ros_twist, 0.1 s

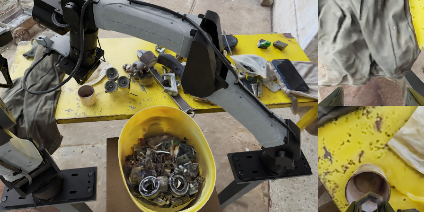R 258 206 97, 11 24 -96, 88 -48 -1, 19. L 214 382 152, 24 -9 -97, -34 -94 0, 47. Camera -174 80 567, 56 -13 -82, -13 -99 6

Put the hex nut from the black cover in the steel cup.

right_twist: {linear: {x: -0.005, y: 0.001, z: 0.002}, angular: {x: 0.00, y: 0.00, z: 0.00}}
right_gripper: {position: 0.000}
left_twist: {linear: {x: 0.000, y: 0.000, z: 0.000}, angular: {x: 0.00, y: 0.00, z: 0.00}}
left_gripper: {position: 0.048}
